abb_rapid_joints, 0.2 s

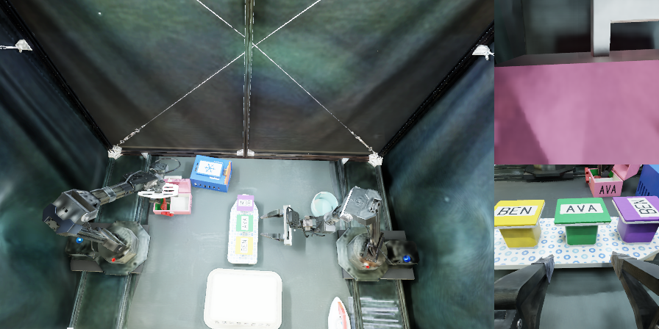R joints -27 22 62 -26 -75 3, 90 -78 62, 1 98 -19, 100 -1 -1, 58. L joints 55 -6 50 1 45 -38, 189 333 27, 0 0 -100, 3 -100 0, 25. Camera -220 6 1255, 43 -1 -90, 2 -100 2
T_ROB_R: MoveAbsJ [-27.5,22.3,62.4,-26.5,-74.7,2.8], vmax, fine, tool0;
T_ROB_R: g_MoveTo 58.4;
T_ROB_L: MoveAbsJ [55.3,-5.8,50.5,0.6,45.0,-37.7], vmax, fine, tool0;
T_ROB_L: g_MoveTo 25.3;

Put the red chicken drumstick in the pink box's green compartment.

T_ROB_R: g_MoveTo 59.6;
T_ROB_L: MoveAbsJ [55.3,-5.9,50.6,0.6,45.0,-37.7], vmax, fine, tool0;
T_ROB_L: g_MoveTo 24.4;
